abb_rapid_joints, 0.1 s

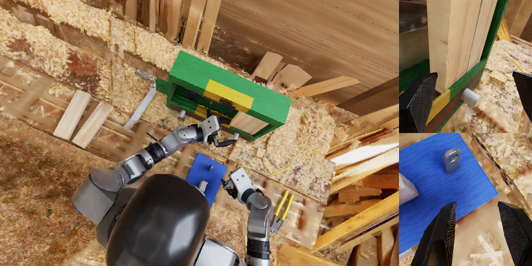R joints 2 -50 5 -25 10 36 52, 212 -152 65, 31 56 -77, 88 -48 1, 38. L joints -33 1 -20 31 -14 0 -25, 354 -86 104, 61 -78 -11, -76 -62 19, 70. Camera 71 32 857, 28 -3 -96, 46 -87 16
T_ROB_R: MoveAbsJ [1.6,-50.0,5.3,-25.0,10.2,36.1,51.8], vmax, fine, tool0;
T_ROB_R: g_MoveTo 37.6;
T_ROB_L: MoveAbsJ [-32.7,0.9,-20.4,30.6,-14.4,-0.3,-25.4], vmax, fine, tool0;
T_ROB_L: g_MoveTo 70.2;

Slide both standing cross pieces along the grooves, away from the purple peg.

T_ROB_R: MoveAbsJ [0.3,-46.7,3.9,-23.3,11.1,38.9,48.7], vmax, fine, tool0;
T_ROB_R: g_MoveTo 36.4;
T_ROB_L: MoveAbsJ [-35.0,-1.4,-21.0,34.8,-13.5,-1.8,-23.8], vmax, fine, tool0;
T_ROB_L: g_MoveTo 70.1;
